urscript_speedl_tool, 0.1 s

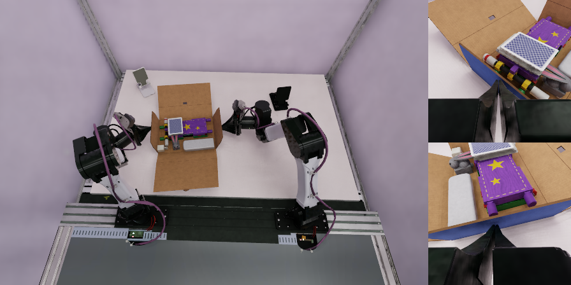R 38 868 573, -99 12 10, 11 9 99, 0. L -280 841 550, 67 8 74, 75 -3 -67, 0. Camera 930, 0 87 49, 100 0 0

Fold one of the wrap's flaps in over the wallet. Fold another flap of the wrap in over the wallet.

speedl(in_tool([0.014, 0.001, 0.002, 0.00, 0.00, 0.00]), a=5) # right
rq_move(255) # right
speedl(in_tool([0.003, 0.006, -0.003, -0.06, 0.01, 0.01]), a=5) # left
rq_move(255) # left
